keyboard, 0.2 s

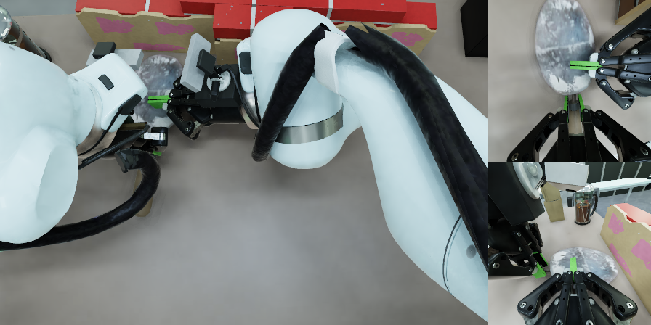R -150 610 273, -92 37 13, 15 1 99, 0. L -164 619 197, 20 97 12, 98 -19 -4, 23. Camera 650, -1 96 27, 100 1 0

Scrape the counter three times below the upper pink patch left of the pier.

R> w3 L> w5 x23
